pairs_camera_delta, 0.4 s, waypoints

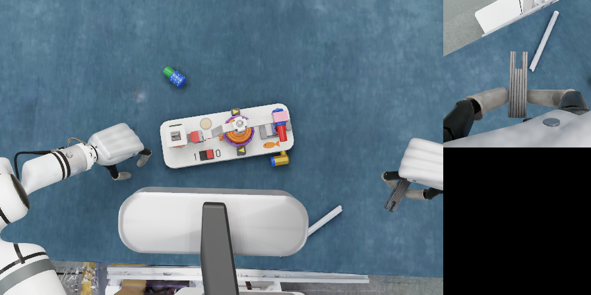R 348 83 900, -26 56 79, -86 -50 7, 17, tips -1 96 121, -16 113 149, -14 79 81, -30 80 71, -46 83 61. L -203 51 1072, 28 63 72, 73 -63 27, 26, tips 0 91 123, 20 116 147, 18 80 82, 34 81 71, 54 79 71. Camera 1120, 0 -15 -99

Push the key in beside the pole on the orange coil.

R: position x=+0 y=+0 z=+0 grip=-17 thumb thumb_x=+0 thumb_y=+0 thumb_z=+0 index index_x=+0 index_y=-1 index_z=+0 little little_x=+0 little_y=+0 little_z=+0 | L: position x=-9 y=+31 z=-5 rotation rx=+3.5 ry=+3.1 rz=+7.2 grip=+6 thumb thumb_x=+0 thumb_y=+0 thumb_z=-1 index index_x=+0 index_y=+0 index_z=+0
